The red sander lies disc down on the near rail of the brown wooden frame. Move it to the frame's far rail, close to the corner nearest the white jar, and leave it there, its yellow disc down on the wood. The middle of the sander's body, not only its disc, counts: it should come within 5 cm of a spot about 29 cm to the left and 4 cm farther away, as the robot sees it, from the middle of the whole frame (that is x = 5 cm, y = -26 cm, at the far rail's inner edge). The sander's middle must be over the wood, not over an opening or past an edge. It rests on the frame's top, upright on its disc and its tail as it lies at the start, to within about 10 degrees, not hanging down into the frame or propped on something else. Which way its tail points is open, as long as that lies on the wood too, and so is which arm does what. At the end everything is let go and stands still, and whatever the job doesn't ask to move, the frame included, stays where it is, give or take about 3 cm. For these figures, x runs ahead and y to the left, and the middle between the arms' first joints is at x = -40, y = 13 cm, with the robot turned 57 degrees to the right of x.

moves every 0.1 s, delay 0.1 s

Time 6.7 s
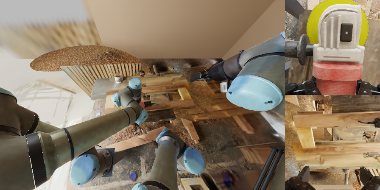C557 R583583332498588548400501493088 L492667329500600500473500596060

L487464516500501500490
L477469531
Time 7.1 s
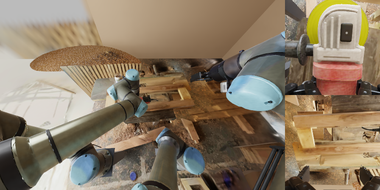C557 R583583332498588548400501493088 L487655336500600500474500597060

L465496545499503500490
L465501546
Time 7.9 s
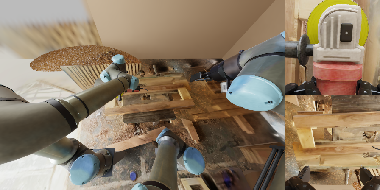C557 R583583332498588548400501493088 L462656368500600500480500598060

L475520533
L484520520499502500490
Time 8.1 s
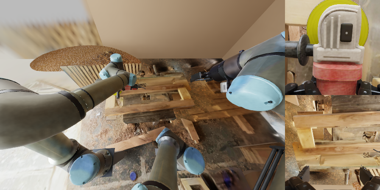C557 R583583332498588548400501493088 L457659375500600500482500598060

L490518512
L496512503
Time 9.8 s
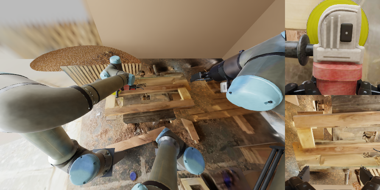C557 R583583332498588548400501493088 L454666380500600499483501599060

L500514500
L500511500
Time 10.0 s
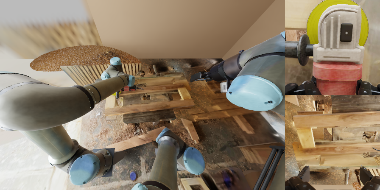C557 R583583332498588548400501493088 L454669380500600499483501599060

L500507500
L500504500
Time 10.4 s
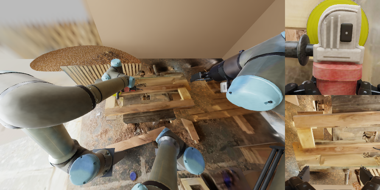C557 R583583332498588548400501493088 L454672380500600499483501599060

hold
hold
L500500500500500500528
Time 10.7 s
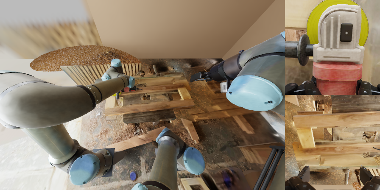C557 R583583332498588548400501493088 L454672380500600499483501599060

L500500500500500500528
L500500500500500500528
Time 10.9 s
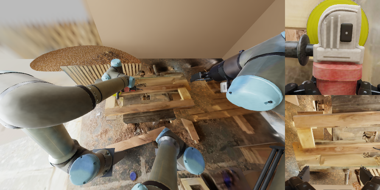C557 R583583332498588548400501493088 L454672380500600499483500599062

L500500500500500500523
L500500500500500500511
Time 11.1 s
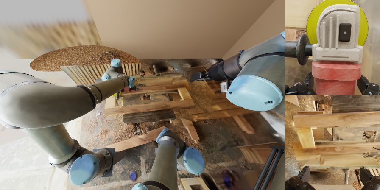C557 R583583332498588548400501493088 L454672380500600500483500599082

hold
hold
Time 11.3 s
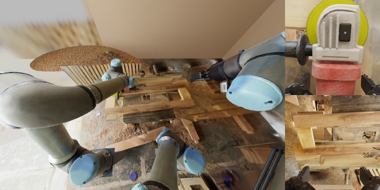C557 R583583332498588548400501493088 L454672380500600500483500599088

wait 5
L500493500
L500486500
L500469500
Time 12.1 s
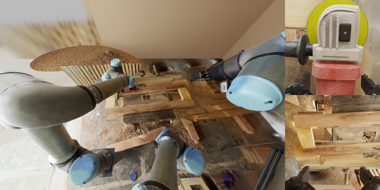C557 R583583332498588548400501493088 L454670380500600500483500599088

L500458500
L500443500
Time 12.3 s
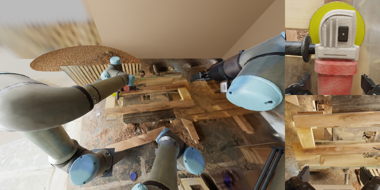C557 R583583332498588548400501493088 L454665380500600499483501599088

L500437500
L500438500
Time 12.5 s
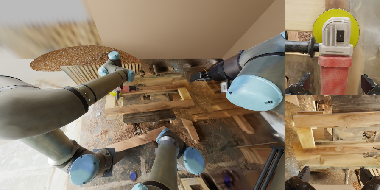C557 R583583332498588548400501493088 L454655380500600499483501599088

L500445500
L500461500
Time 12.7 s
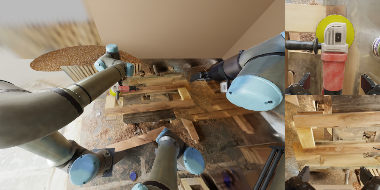C557 R583583332498588548400501493088 L454643380500600500483500599088

L500472500
L500487500
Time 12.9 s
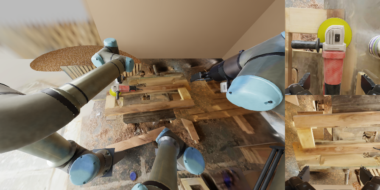C557 R583583332498588548400501493088 L454636380500600500483500599088

L500494500
hold
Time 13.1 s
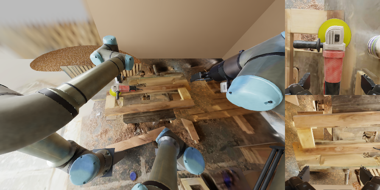C557 R583583332498588548400501493088 L454634380500600500483500599088

hold
hold
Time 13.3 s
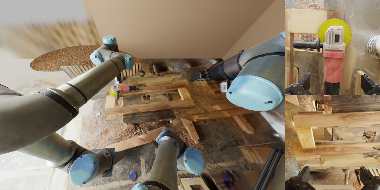C557 R583583332498588548400501493088 L454634380500600500483500599088

hold
hold
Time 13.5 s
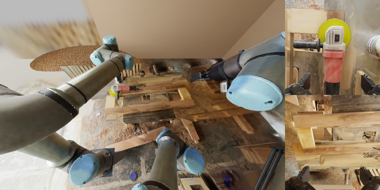C557 R583583332498588548400501493088 L454634380500600500483500599088

hold
hold
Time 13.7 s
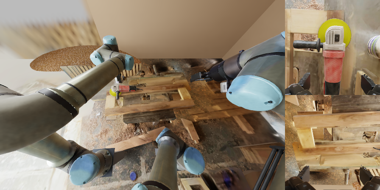C557 R583583332498588548400501493088 L454634380500600500483500599088

hold
hold
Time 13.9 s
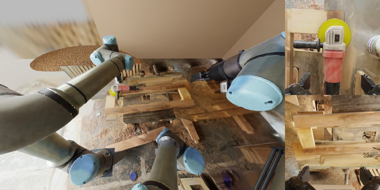C557 R583583332498588548400501493088 L454634380500600500483500599088

hold
hold
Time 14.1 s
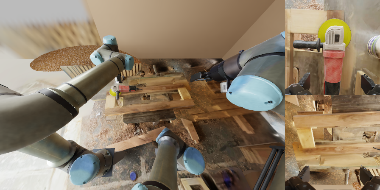C557 R583583332498588548400501493088 L454634380500600500483500599088

hold
hold
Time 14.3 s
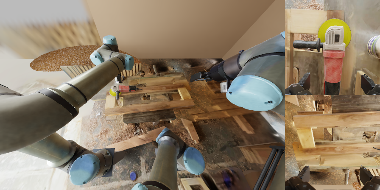C557 R583583332498588548400501493088 L454634380500600500483500599088

done
